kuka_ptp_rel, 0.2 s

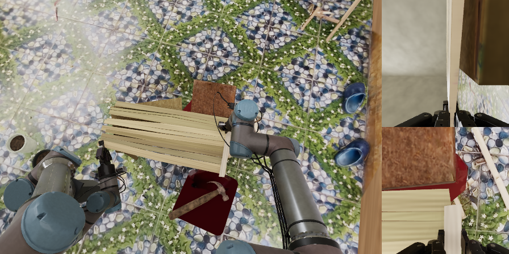R joints 104 -59 97 -128 -90 -176, 576 -166 40, 0 0 -100, 19 -98 0, 25. L joints -16 -51 149 -99 -55 -269, 278 383 19, 77 64 0, 0 0 -100, 7. Camera 286 -87 959, 25 11 -96, 40 -92 0

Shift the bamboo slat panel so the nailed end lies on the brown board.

R: PTP_REL {A1 0.13, A2 1.26, A3 -2.16, A4 0.93, A5 0.02, A6 -1.82}
R: GRIP(0.3)
L: PTP_REL {A1 0.48, A2 -0.01, A3 -1.73, A4 1.85, A5 -1.16, A6 -0.09}
L: GRIP(0.0)
